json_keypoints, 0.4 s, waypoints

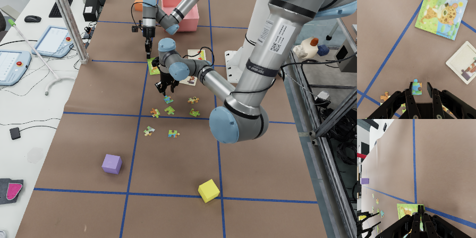R 599 -39 20, 2 57 -82, -3 -82 -57, 5. L 461 252 34, 0 0 -100, -84 -53 0, 47. Camera 397 1098 1017, 0 -57 -82, -100 -3 2
{"right": {"points": [595.7, -107.4, 117.8, 599.1, -28.2, 26.8, 598.3, -48.8, 12.3]}, "left": {"points": [461.6, 251.3, 154.0, 433.1, 233.6, 34.0, 489.7, 269.4, 34.0]}}

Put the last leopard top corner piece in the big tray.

{"right": {"points": [594.5, -108.1, 115.9, 597.5, -29.4, 24.4, 596.6, -49.7, 10.3]}, "left": {"points": [459.8, 278.2, 132.3, 431.8, 259.7, 12.3, 487.4, 297.1, 12.3]}}
